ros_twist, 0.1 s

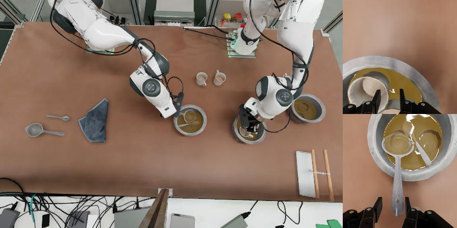R 535 5 132, -14 19 -97, 96 -23 -18, 42. L 606 440 81, 5 -6 -100, -100 -8 -4, 35. Camera 881 24 1037, -32 -1 -95, -3 100 0

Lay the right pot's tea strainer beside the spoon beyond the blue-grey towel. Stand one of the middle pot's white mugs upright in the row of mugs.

right_twist: {linear: {x: -0.003, y: 0.001, z: -0.014}, angular: {x: -0.03, y: 0.01, z: -0.01}}
right_gripper: {position: 0.002}
left_twist: {linear: {x: 0.000, y: 0.000, z: -0.017}, angular: {x: 0.00, y: 0.00, z: 0.00}}
left_gripper: {position: 0.000}
